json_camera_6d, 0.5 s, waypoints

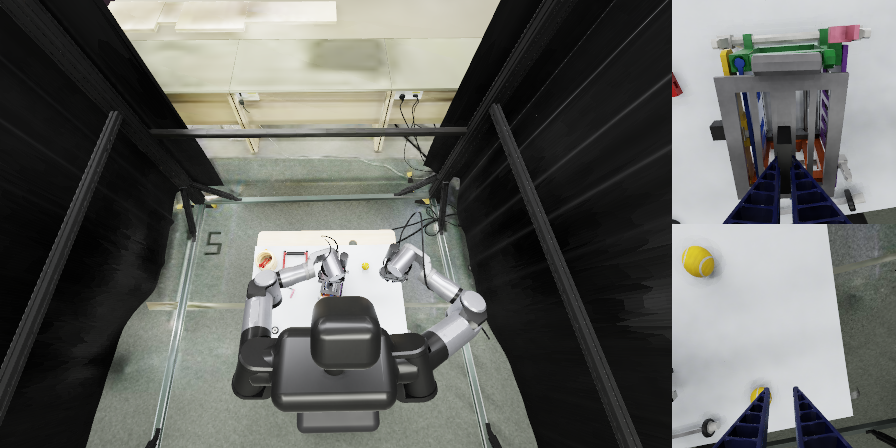R 254 265 1255, 0 41 91, 98 17 -7, 21. L -22 282 1311, -1 41 91, 98 17 -7, 10. Camera 1440, 1 -42 -91
{"right": {"position": [0.254, 0.265, 1.255], "rotation": [0.185, -0.897, 0.400, 0.983, 0.170, -0.074], "gripper": 0.021}, "left": {"position": [-0.022, 0.282, 1.311], "rotation": [0.183, -0.894, 0.408, 0.983, 0.169, -0.071], "gripper": 0.010}}

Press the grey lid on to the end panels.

{"right": {"position": [0.254, 0.265, 1.255], "rotation": [0.185, -0.898, 0.400, 0.983, 0.170, -0.074], "gripper": 0.020}, "left": {"position": [-0.016, 0.284, 1.311], "rotation": [0.158, -0.898, 0.411, 0.987, 0.150, -0.052], "gripper": 0.000}}
